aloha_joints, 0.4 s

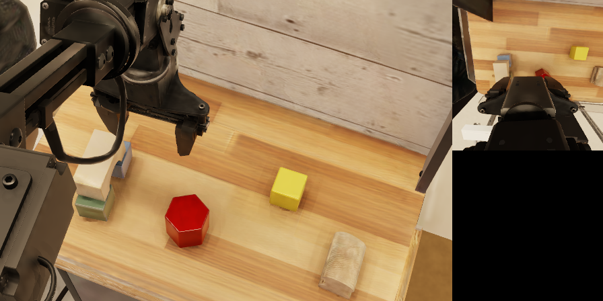R joints 9 2 31 3 56 4, 268 51 124, 0 1 -100, 6 -100 -1, 55. Camera -3 -122 640, 46 18 -87, 36 -93 0
[0.151, 0.035, 0.533, 0.049, 0.984, 0.066, 0.99]

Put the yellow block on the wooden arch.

[-0.064, 0.156, 0.494, 0.052, 0.915, -0.128, 0.99]
